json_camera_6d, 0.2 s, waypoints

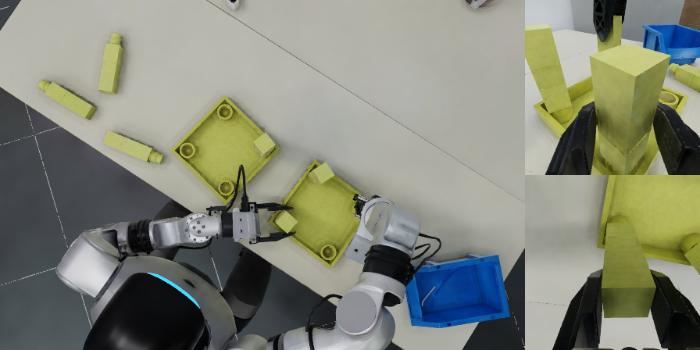R 204 64 932, 6 -6 100, -92 -40 3, 31. L 51 90 958, 99 -5 10, 6 100 -5, 42. Camera 1043, 0 -5 -100
{"right": {"position": [0.204, 0.064, 0.932], "rotation": [-0.397, 0.915, 0.077, -0.916, -0.400, 0.027], "gripper": 0.031}, "left": {"position": [0.051, 0.090, 0.958], "rotation": [0.099, -0.055, -0.994, 0.058, 0.997, -0.049], "gripper": 0.042}}

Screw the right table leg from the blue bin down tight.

{"right": {"position": [0.202, 0.063, 0.938], "rotation": [-0.572, 0.817, 0.079, -0.818, -0.575, 0.028], "gripper": 0.000}, "left": {"position": [0.051, 0.090, 0.958], "rotation": [0.098, -0.055, -0.994, 0.058, 0.997, -0.049], "gripper": 0.000}}
